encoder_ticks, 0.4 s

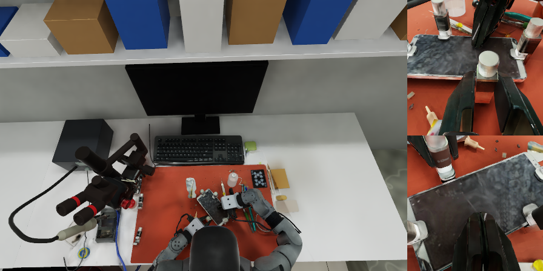R joints -44 -43 37 -2 13 11 69, 227 -23 28, -16 75 -64, 97 23 3, 0. L joints 16 40 -21 -50 -15 27 -12, 175 28 42, 59 -70 -39, -76 -65 0, 16. Camera 74 25 978, 47 3 -88, 2 -100 -2
1542,1558,2469,2024,2200,2173,2837,0,2234,2508,1806,1475,1875,2351,1909,16

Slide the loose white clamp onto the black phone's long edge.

1550,1554,2482,2027,2189,2190,2834,0,2200,2492,1785,1478,1881,2381,1919,0
